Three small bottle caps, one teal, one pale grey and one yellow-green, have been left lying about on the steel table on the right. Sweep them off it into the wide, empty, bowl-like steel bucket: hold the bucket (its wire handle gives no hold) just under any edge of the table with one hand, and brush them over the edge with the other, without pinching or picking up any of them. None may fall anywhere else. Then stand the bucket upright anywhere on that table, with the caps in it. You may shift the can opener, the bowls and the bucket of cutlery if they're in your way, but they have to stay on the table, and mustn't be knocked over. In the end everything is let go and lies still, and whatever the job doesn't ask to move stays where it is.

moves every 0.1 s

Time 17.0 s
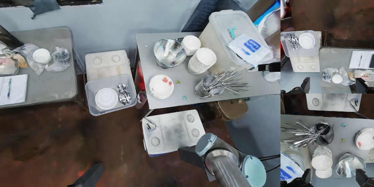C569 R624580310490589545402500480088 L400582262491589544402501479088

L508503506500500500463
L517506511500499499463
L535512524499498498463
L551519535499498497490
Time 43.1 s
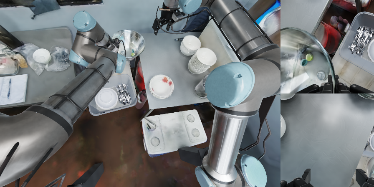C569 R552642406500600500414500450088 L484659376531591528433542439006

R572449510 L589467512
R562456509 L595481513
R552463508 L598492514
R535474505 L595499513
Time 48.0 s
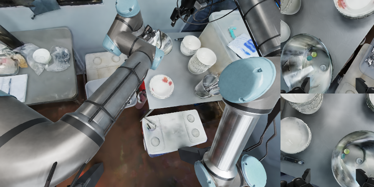C569 R572628409500600500414500450088 L522641376531591529433542439087

done
